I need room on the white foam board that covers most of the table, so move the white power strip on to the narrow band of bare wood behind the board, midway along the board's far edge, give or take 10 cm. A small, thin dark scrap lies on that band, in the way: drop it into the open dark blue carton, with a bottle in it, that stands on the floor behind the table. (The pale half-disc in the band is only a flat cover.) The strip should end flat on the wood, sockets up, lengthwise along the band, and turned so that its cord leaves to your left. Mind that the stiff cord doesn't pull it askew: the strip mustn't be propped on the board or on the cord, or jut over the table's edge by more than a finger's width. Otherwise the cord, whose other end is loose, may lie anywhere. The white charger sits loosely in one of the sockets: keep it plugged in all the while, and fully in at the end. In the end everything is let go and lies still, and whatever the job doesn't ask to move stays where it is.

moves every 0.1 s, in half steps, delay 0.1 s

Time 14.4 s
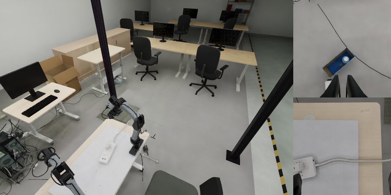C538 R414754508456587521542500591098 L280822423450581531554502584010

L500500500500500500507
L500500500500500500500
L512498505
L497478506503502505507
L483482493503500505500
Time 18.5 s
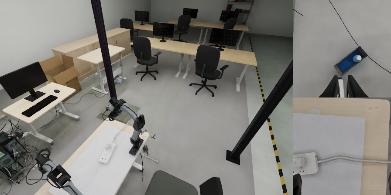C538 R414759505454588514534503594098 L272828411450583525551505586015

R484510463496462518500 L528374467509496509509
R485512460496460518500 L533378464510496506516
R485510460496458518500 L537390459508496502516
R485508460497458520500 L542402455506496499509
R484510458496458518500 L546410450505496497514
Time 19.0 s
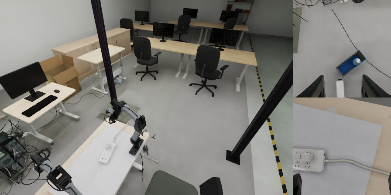C538 R412763499447585501513507599098 L276808405445579528549503587042

R485510456494458519500 L553414446505496497514
R485508456494458519500 L556416444504498498507
R485510456495458521500 L557418442504498498510
R488510457495458521500 L557420442502498499509
R488508457495458521500 L560426438501498497505
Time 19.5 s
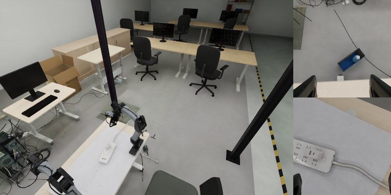C538 R410768492444581485490511599098 L283794395445578529547501588061

R488506457494458519500 L563432436500500496509
R489508454493460520500 L567438434500500496509
R489512454492458518500 L567440434498500496506
R488516452491458516500 L569444433498500496510
R488516452491458516500 L567444434498502496510
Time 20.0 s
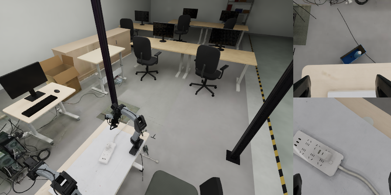C538 R408772486442576471468511594098 L291782383444578528545500589075

R489516449489458517500 L569446433497502495505
R490516448489458517500 L571448434497502495510
R489514451489458517500 L576452434499502494510
R491514450489458517500 L578456435499502494506
R491514450488458516500 L580462434498502492507
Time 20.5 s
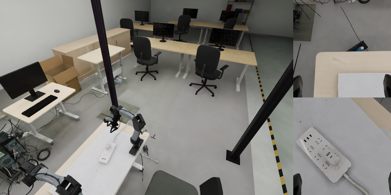C538 R407777479446572456447511584098 L300770370444578527544501590091

R493516449488458516500 L583470435498502492507
R493516449486458517500 L587478437498502492500
R497516452485458515500 L591492437497504490500
R498516454485460515500 L593502441497504490500
R499514453485460515500 L594508442497506490500
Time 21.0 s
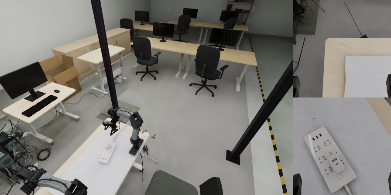C538 R404782473453567442427508568098 L312764356445580525542501591097

R503522446484458513500 L594516447497506490500
R504528444483456514500 L593520450497506490500
R505524450482464510500 L578518463498506492500
R505536450484468509500 L554514482501506493500
R505544450484470509500 L533508498502506495500
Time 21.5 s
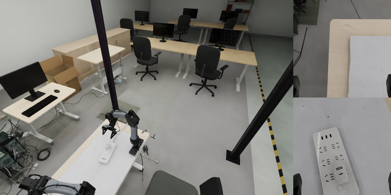C538 R403789467465562430412504548098 L325765345448582523542501591097

R503552451484472509500 L523510506502506495500
R499536464486480508500 L521510505
R498526471489484508500 L520508503
R497520474489486508500 L520508503
R501522472487486505500 L520508503
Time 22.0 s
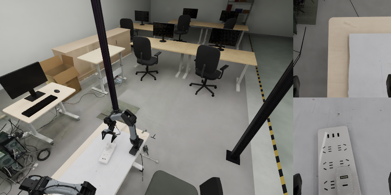C538 R403799461473559424406502534098 L326765345449583524544501590097

R504522473488488502500 L519508501
R506516477488490502500 L519508501
R504510478488492502500 L517506502
R505508479487494500500 L514502501
R506508478487494498500 L514502501
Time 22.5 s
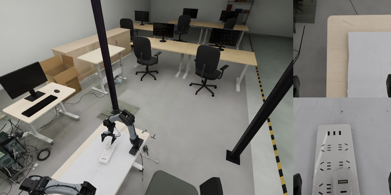C538 R402804459477558422404498528098 L327766345450583524544500590097

R508508477487494498500 L514500501
R508506477486494496500 L514500501
R509500479486496496500 L514500501
R508496482486498496500 L513500502
R509492484486498496500 L513500502
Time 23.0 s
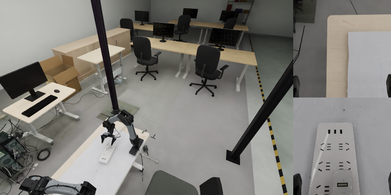C538 R402807458478558421403497525098 L327766345451583524544500590097

R509492484485500494500 L512500501
R511492483487500493500 L510502501
R511490483487500493500 L510502501
R512490484487500493500 L510502501
R512490484487500493500 L510502501
R511490483487500493500 L509502500
R512490484487500493500 L509500500
R512490484487500493500 L507500501
R512490484487500493500 L507500501
R512490484487500493500 L507500501
R511490483487500493500 L507500501
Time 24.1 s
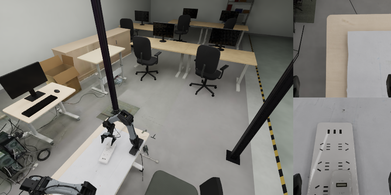C538 R402807458478557421403496524098 L328766345451583525545500589097

R512492484487500493500 L507500501
R509494488490500494500 L507500501
R509496491492500493500 L507500501
R507496492494500494500
R507496492494500494500
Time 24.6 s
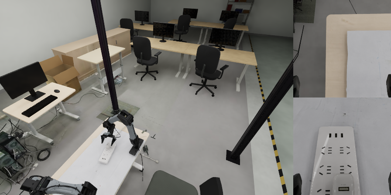C538 R402806457478555419403497524098 L329766345451583525545500589097

R508496493494500494500
R508496493494500494500
R508496493494500494500
R506496494494500494500
R505496493494500494500
R504498495
R503496496
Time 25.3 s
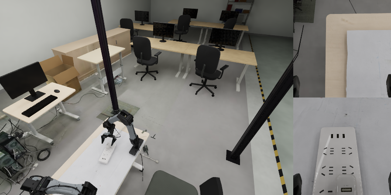C538 R403806457479554419403499524098 L329766345451583525545500589097

R503496496
R503496496
R503496496
R503496496
R501498497
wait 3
R501498497
hold
hold
R506514499
R512530498500498500500
R515542499
